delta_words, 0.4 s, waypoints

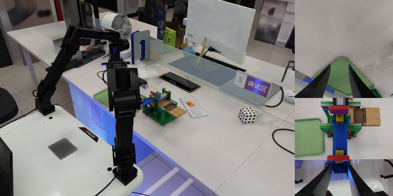R -56 619 864, 36 88 31, 67 0 -74, 34. L -187 691 1292, 0 100 -1, 99 0 10, 40. Camera 754, 0 55 83, 100 0 0

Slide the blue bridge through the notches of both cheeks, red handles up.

R right 28 up 1 away 26 tipaway 1 tipright 1 close 34 L right 0 open 1
